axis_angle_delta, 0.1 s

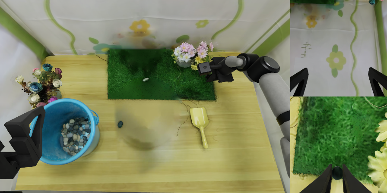R 531 -222 54, -3 31 -95, 99 16 2, 15. L 282 253 464, 80 -1 -60, 0 100 -2, 89. Camera 219 35 731, 33 2 -95, 1 -100 -2

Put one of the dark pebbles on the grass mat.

right position: -0.2 0.0 1.7; rotation: -0.02 -0.80 -0.60 0.6; gripper: 0.9
